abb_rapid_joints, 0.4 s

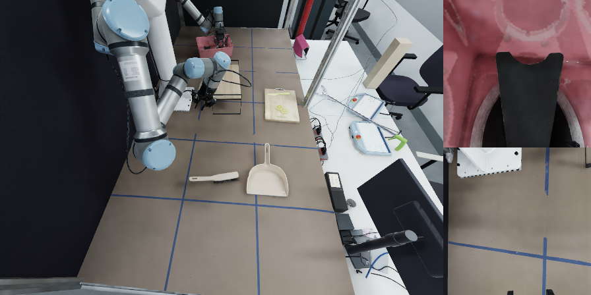R joints 47 -78 137 -138 138 -54, 258 -368 276, -43 -2 -90, 90 3 -43, 36. L joints -52 -71 -76 -180 -129 8, 302 710 32, 10 -31 -94, -95 -31 0, 40. Camera 438 -1128 1014, -4 56 -83, 100 7 -1
T_ROB_R: MoveAbsJ [46.9,-78.3,137.2,-138.2,137.7,-54.1], vmax, fine, tool0;
T_ROB_R: g_MoveTo 36.2;
T_ROB_L: MoveAbsJ [-52.0,-71.0,-75.5,-180.2,-129.5,8.4], vmax, fine, tool0;
T_ROB_L: g_MoveTo 40.3;

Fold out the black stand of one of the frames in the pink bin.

T_ROB_R: g_MoveTo 36.4;
T_ROB_L: MoveAbsJ [-52.1,-71.2,-74.6,-181.8,-129.6,7.4], vmax, fine, tool0;
T_ROB_L: g_MoveTo 52.5;
